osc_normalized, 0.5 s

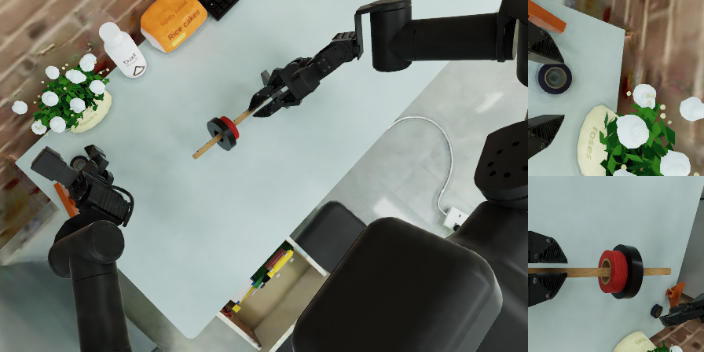R 432 -193 81, 30 72 -62, 94 -11 33, 12. L 641 175 58, 70 0 -71, 8 -99 8, 61. Camera 199 22 998, 11 -12 -99, -73 -69 0

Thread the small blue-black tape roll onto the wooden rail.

[0.000, 0.000, 0.000, 0.000, 0.000, 0.000, 1.00, 0.065, 0.066, -0.041, 0.092, 0.006, -0.004, -0.11]
